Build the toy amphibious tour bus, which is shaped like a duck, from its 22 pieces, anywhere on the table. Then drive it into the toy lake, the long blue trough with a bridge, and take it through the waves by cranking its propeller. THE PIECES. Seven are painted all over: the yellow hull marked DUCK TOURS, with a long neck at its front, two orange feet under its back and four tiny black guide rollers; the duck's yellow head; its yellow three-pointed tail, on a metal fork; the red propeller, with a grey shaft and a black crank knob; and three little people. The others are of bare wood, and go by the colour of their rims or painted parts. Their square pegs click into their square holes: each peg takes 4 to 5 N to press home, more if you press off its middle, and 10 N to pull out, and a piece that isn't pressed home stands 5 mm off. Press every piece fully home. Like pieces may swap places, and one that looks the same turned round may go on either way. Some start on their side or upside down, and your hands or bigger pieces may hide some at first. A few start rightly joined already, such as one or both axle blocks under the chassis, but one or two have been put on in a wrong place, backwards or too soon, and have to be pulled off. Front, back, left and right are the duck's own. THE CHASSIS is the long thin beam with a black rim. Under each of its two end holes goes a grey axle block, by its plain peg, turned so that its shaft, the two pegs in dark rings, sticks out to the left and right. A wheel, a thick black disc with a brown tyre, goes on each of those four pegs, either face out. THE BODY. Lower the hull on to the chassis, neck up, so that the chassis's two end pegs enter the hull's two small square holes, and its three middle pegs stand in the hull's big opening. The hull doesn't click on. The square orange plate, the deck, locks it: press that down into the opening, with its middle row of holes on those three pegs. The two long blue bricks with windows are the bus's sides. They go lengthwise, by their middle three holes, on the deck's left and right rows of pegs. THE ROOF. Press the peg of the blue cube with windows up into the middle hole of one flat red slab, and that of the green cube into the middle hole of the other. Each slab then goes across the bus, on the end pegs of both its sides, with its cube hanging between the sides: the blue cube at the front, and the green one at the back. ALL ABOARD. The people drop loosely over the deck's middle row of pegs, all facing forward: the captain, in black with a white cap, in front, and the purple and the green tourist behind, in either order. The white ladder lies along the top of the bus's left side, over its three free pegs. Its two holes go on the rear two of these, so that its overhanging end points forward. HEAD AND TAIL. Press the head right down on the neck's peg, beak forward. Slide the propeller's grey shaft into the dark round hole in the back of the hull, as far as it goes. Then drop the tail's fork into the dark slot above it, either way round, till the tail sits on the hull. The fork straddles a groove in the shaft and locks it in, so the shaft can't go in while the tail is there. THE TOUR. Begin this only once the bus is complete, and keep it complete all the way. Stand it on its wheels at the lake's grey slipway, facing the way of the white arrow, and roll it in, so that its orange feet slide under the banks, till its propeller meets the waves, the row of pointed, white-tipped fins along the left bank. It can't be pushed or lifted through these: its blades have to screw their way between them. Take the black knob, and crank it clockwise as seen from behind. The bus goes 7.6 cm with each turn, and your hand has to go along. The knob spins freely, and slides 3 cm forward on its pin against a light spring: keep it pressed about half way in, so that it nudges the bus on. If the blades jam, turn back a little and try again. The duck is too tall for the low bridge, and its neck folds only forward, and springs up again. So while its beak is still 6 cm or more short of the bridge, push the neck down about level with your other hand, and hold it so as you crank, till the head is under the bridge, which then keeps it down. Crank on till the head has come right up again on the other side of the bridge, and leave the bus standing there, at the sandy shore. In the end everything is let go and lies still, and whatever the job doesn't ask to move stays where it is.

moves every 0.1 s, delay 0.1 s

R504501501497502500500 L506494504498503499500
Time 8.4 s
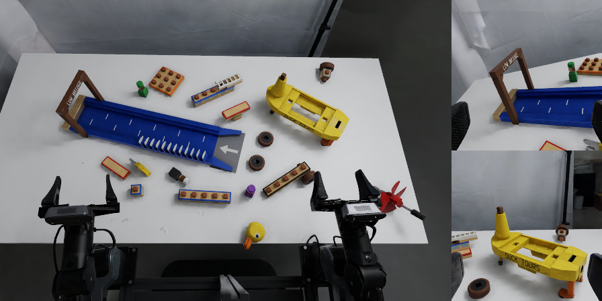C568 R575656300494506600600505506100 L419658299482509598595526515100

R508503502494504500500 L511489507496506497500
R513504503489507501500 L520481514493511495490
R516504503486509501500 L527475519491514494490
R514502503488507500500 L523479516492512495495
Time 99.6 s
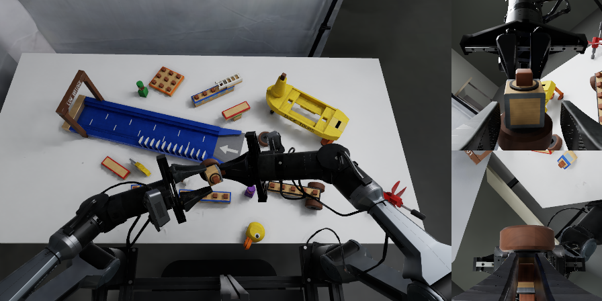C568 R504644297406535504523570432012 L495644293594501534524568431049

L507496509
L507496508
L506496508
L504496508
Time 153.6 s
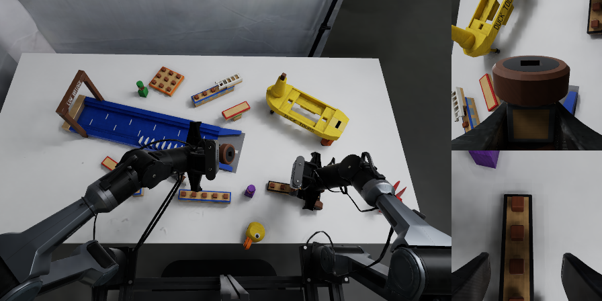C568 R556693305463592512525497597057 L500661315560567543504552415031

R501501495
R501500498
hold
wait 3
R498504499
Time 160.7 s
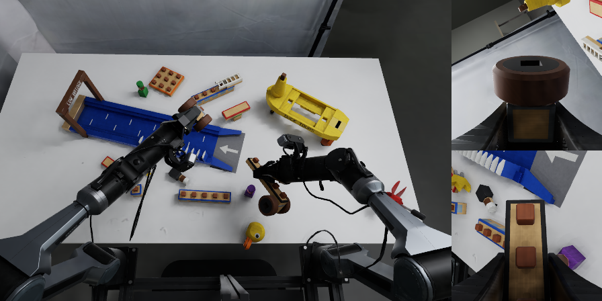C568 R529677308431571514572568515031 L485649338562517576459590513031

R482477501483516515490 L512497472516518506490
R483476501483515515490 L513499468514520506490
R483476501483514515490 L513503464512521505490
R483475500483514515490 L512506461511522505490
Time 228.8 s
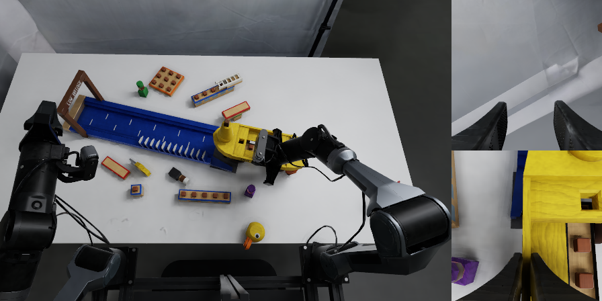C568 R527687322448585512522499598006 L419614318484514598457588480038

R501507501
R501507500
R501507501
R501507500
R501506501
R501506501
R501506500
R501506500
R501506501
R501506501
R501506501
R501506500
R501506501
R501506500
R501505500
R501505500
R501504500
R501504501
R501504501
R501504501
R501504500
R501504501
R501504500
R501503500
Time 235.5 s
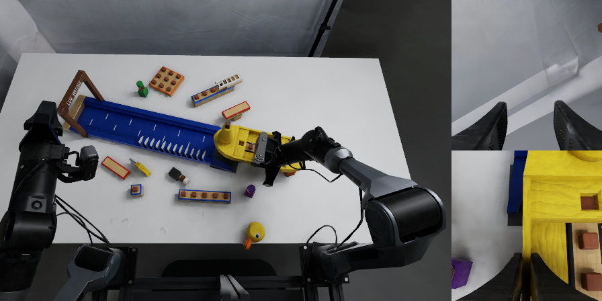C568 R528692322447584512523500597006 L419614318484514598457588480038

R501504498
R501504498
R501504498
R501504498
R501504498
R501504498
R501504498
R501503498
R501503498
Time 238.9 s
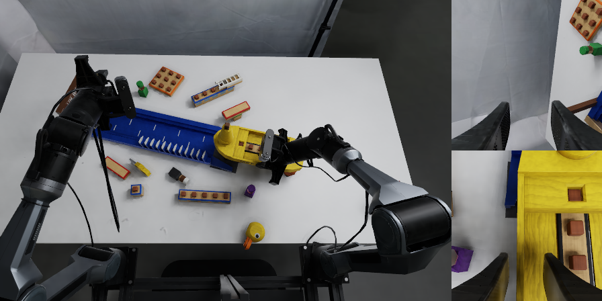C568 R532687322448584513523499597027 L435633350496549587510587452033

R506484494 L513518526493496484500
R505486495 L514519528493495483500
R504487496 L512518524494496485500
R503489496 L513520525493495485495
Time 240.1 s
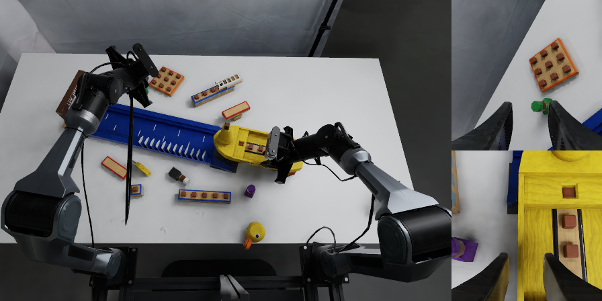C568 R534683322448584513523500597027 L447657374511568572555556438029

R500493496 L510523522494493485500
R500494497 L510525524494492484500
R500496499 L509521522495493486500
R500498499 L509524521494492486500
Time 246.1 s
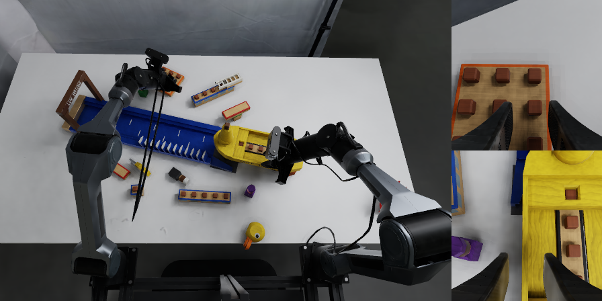C568 R534682321447584512522500597027 L457701402529576558590498457029

L507512506
L506510505
L506508503
L505507501
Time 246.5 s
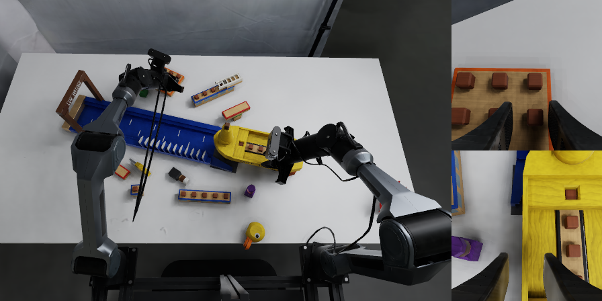C568 R534682321447584512522500597027 L458703404529576559590498457029

L505506500
L505505500
L505505500
L505506500
L505506499499502501471
L505506499499502501471
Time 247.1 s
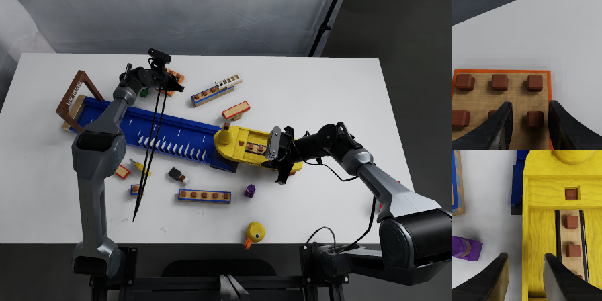C568 R534682321447584512522500597027 L458703404529575559590498457022

L504506499499502501486
L504507499
L504507498
L504507498
L504502498
L504497498
L504488498
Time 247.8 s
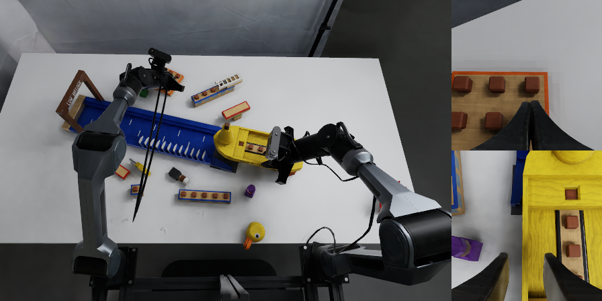C568 R534682321447584512522500597027 L459703405529575559590498457000

L503481497
L503481497
L503483497
L502490498
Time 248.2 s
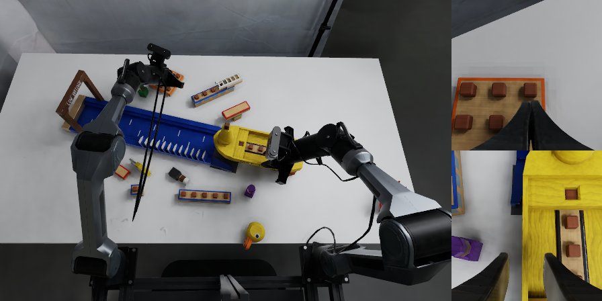C568 R534682321447584512522500597027 L459698404530575558590498457000

L502497498
L502500498
L502501498
L502501498
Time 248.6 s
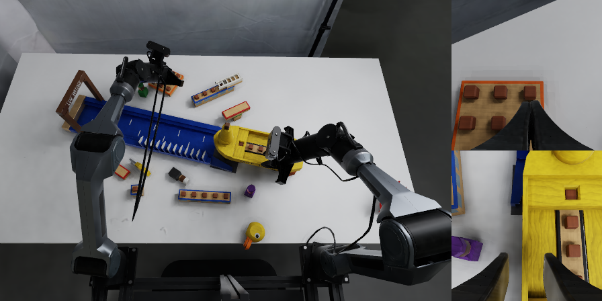C568 R534682321447584512522500597027 L459696404530576558590498457000

L502501498
L502501498
L502500498
L503500499
L503500499
L503499499
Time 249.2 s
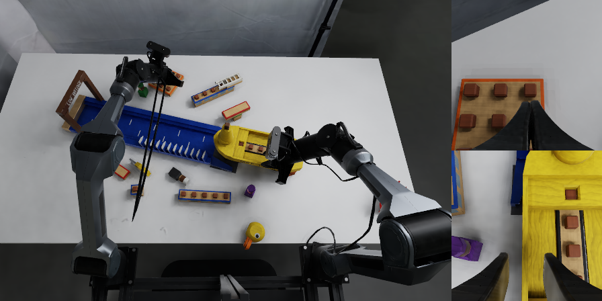C568 R534682321447584512522500597027 L459696404529576558590499456000

L502500499
L502500499
L503500499
L503500499
L502500499
L503500499
L502500499
L502500499
L503500499
L502500499
L502500499
L502500499
L502500499
L502500499
L502500499500501500525
L502500500500501500525
L502500500500500500517
hold
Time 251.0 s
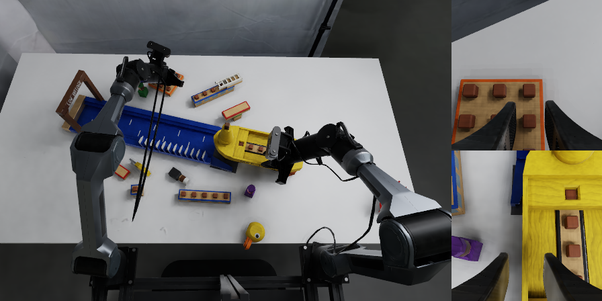C568 R534682321447584512522500597027 L459696404529576558590498456024

hold
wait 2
L497497498
L495493495
L492488490
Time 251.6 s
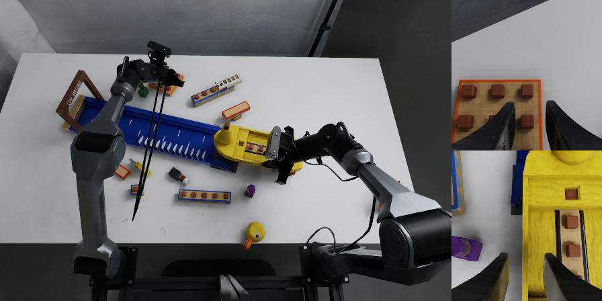C568 R534682321447584512522500597027 L459696404530576558590498456025

L490485487
L489484486
L489484487
L489488490
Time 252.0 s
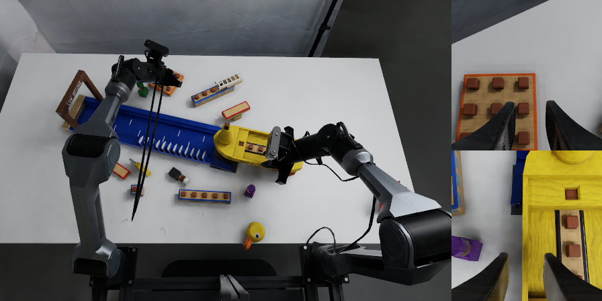C568 R534682321447584512522500597027 L458690399530576558589499455025

L491492492
L493498494
L495501496
L496503498
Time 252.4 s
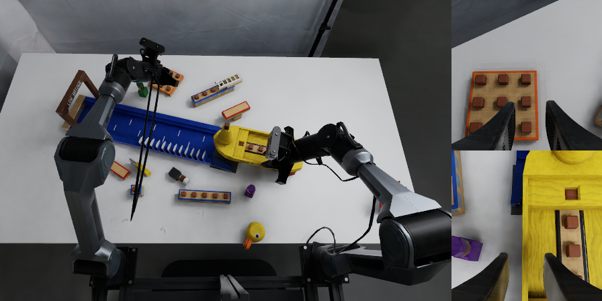C568 R534682321447584512522500597027 L457686397529576558589500455025

L496503499
L496503499
L496503498
L496503499
L496503499
L496503499
L496503499
L496503499
L497503499
L498503499
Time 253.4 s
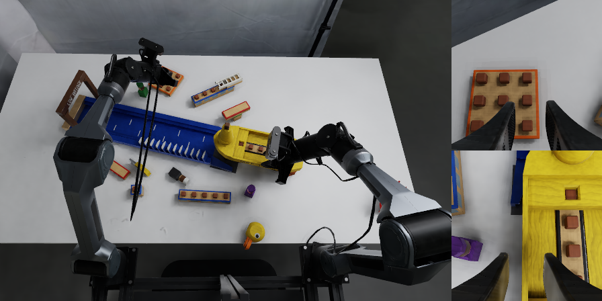C568 R534682321447584512522500597027 L456686397530576558590499456025

L500502499
hold
hold
L499508500
L499513500
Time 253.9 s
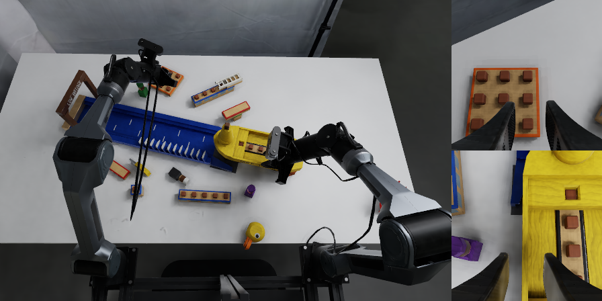C568 R534682321447584512522500597027 L456687397530576558590499456025

L499515501
L498514503
L498513504
L497514504
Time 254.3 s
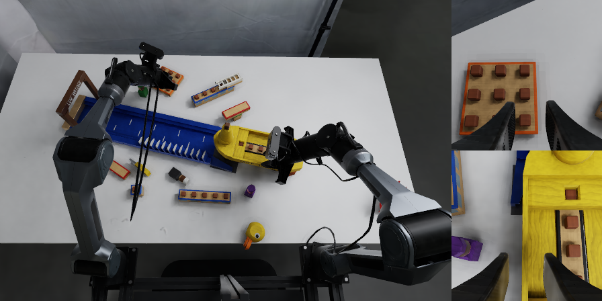C568 R534682321447584512522500597027 L456690396530576557589498455025

L497514504
L497514503
L497512503
L498509503
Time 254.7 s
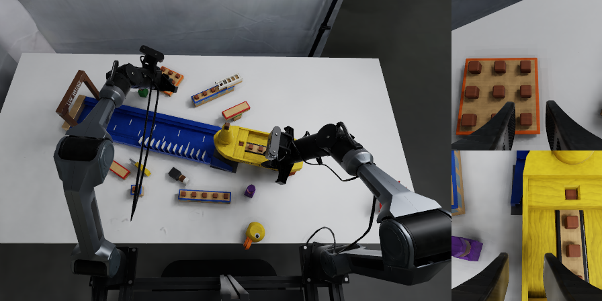C568 R534682321447584512522500597027 L455693396531576557589498455025

L498507504
L498505504
L498505503
L498504503
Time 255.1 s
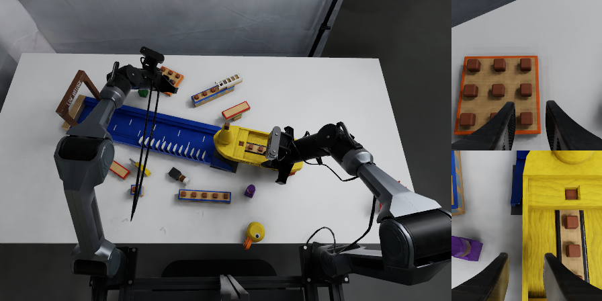C568 R534682321447584512522500597027 L455694396531576557589498455025

L498504503
L498504504
L498504504
L499503503
L499502503
L499502503
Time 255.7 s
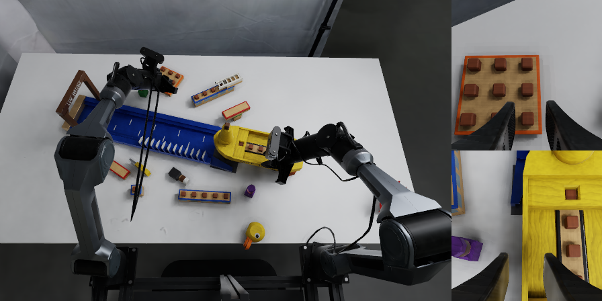C568 R534682321447584512522500597027 L455694396530576557589498455025

L499502503
L499502503
L499502502
L499502503
L499502502
L500502501
hold
L500501501
L500501501
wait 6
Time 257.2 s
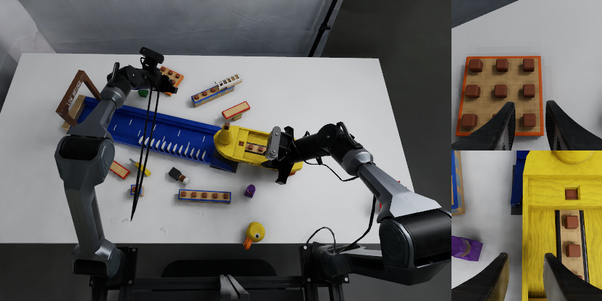C568 R534682321447584512522500597027 L455695397530576558590498456025

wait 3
L502504503
L505508506
L508513511
L509515515
L511515515
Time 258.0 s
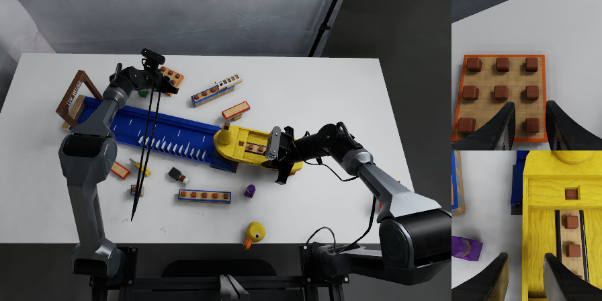C568 R534682321447584512522500597027 L455699399530576557590498456025

L511514513
L510510510
L509507509
L507503507
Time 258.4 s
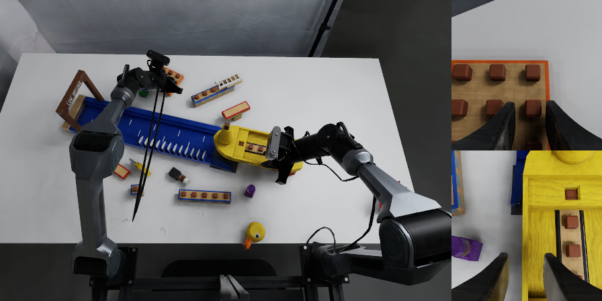C568 R534682321447584512522500597027 L457704402530576557590498457025

L506501505
L505499502
L505498501
L504497501
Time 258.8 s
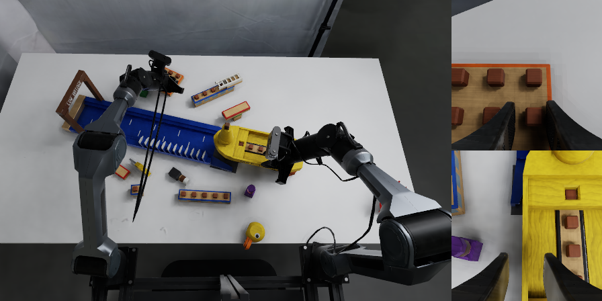C568 R534682321447584512522500597027 L458706404530576557590498457025

L504497501
L504497501
L504497501
L504497501501501501475
L504496501501501501475
L504497500501501501488
L503497501501501501488
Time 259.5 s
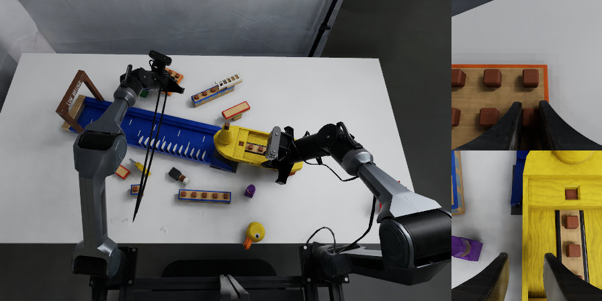C568 R534682321447584512522500597027 L458706404530576557590498457013

L503497501501501501488
L503492500
L503486500
L503478500
L504469500
L504468500
L504469500
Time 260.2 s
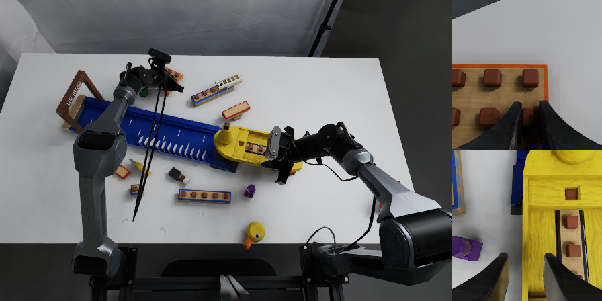C568 R534682321447584512522500597027 L458704404529577557590498457013

L504477499
L504483499
L504486499
L504487499
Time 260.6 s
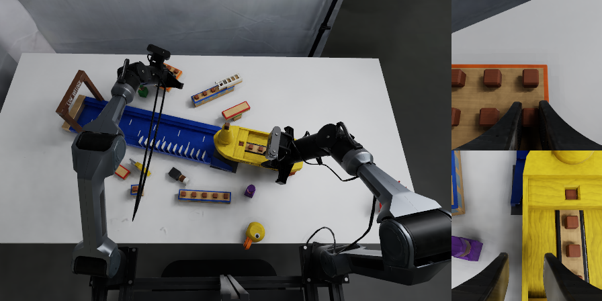C568 R534682321447584512522500597027 L458700404529577557590498457013

L504487500
L504486500
L504487500
L504487500
L504487500
L504487500
L504487500
L504488500
L503491500
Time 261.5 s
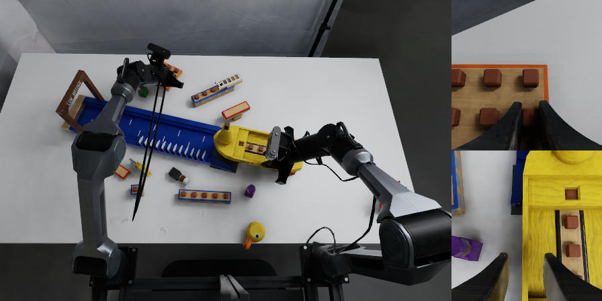C568 R534682321447584512522500597027 L458698404529577557590499456013

L501496500
hold
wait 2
R499493491499502501500 L508494500502503501490
R498486482498503503500 L516490502505505502490
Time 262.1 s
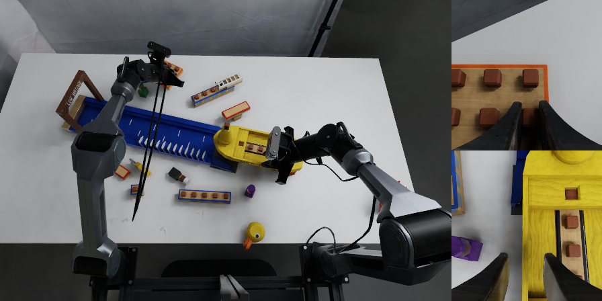C568 R534681321447584512523500597027 L459697404529576558590499456013

R498479472497506505500 L526484502507508504490
R497477465495507507500 L532480503509511505490
R496477465495507507500 L531479504510510505490
R495474467495509509500 L532478502511511506490
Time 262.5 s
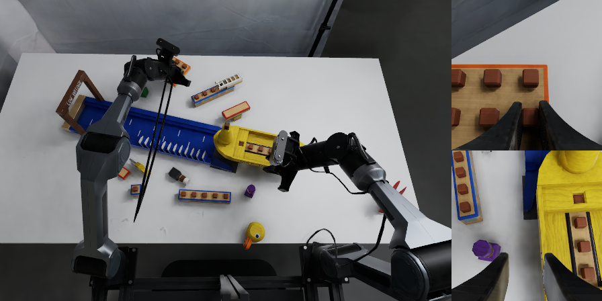C568 R534674313444582515529502596027 L467692405532574560586505448013

R495471469495510511500 L534479501511511506490
R495472472495511511500 L533478502512510505490
R495471478496512512500 L535475502513510505490
R496469484497513512500 L536475500513511505490
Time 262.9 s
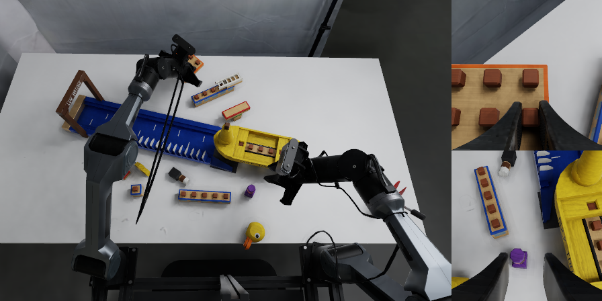C568 R534664304438576519538508592027 L478687405535570562578515439013

R496471488498513512500 L534476500513510505490
R497470493499513512500 L535476498513510505490
R498469498500513512500 L536475497513510505490
R499469501500512512500 L535475496513510505490
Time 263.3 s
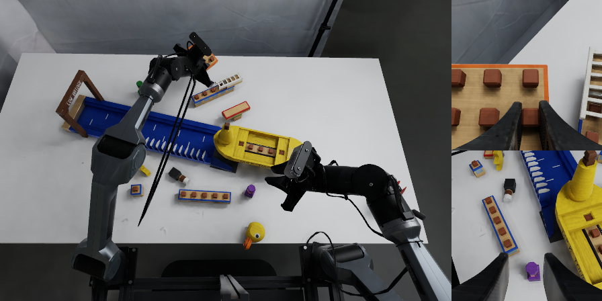C568 R533654300432568528549513586027 L490681403540565565568526432013

R499466505501512513500 L536476494513511505490
R499463507501512513500 L537478492513511505490
R499463507502512513500 L536478492512510504490
R500461508501512514500 L537479490512510504490
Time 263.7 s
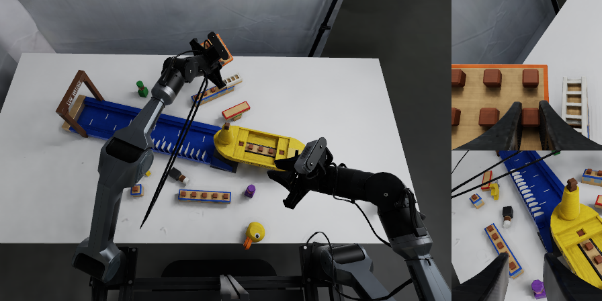C568 R533645301429560537557518581027 L501675401544560567559537428013

R501460509502512514500 L537479489513510504490
R502458511502512515500 L537483488512510505490
R503457512502512515500 L537483486513510505490
R504456512501512515500 L538484485513510504490
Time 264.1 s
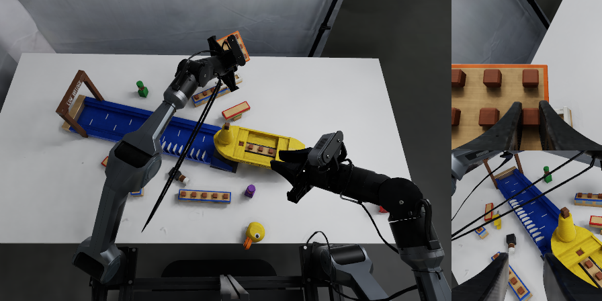C568 R533632302426548546563526573027 L515668396550554567546550426013

R504456512501512515500 L537487484512510504490
R505456513501511516500 L537486482512510504490
R506456515501511516500 L537485481512510504490
R507456515501511516500 L536486481512510504490
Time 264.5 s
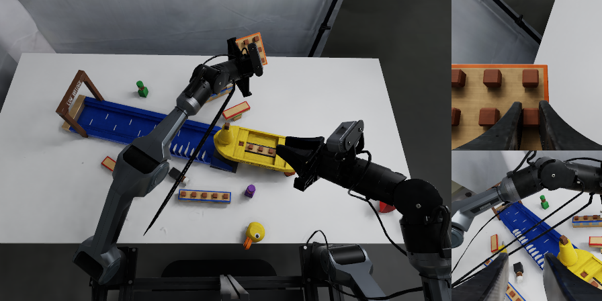C568 R534619305425537555566536566027 L528664390556550567533560427013

R508457516501511516500 L536487480512510504490
R509457518500511517500 L536490479512510504490
R510458519500510517500 L536493478511510504490
R511461521499510517500 L536495477511510504490
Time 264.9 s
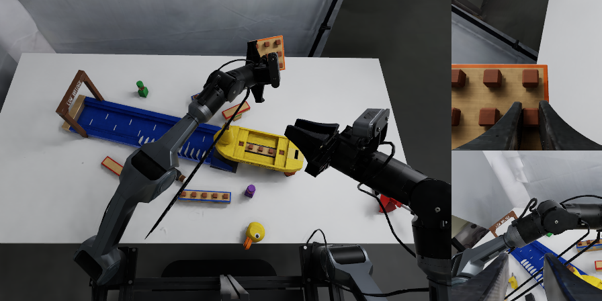C568 R536605308426524563566545560027 L539659382561545565521569431013

R512464524498510516500 L535496475511510504490
R513466525497510516500 L534496476511510504490
R515466528496510517500 L533496475511509504490
R517466531496511519500 L532496474511509504490
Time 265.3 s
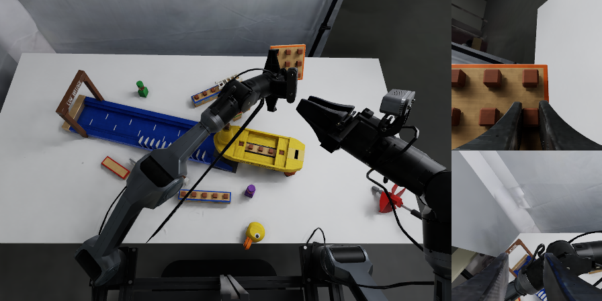C568 R539594313429514569563557553027 L551657373567542561509577437013

R515473528496509516500 L526497479509507503490
R518476532495509517500 L521498484508506502490
R520478536493509518500 L517499488507505501490
R517483531494508515500 L511500494505503500490
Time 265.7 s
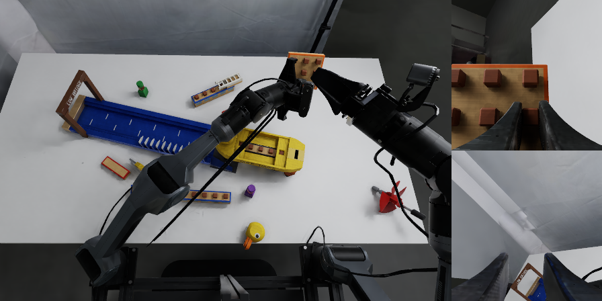C568 R543585320434506575556570545027 L559656365570540558500582443013

R519488534493508515500 L507501498503502500490
R521493539491508516500 L504503501
R519495533493507514500 L503503502
R520501535491507514500 L502504502
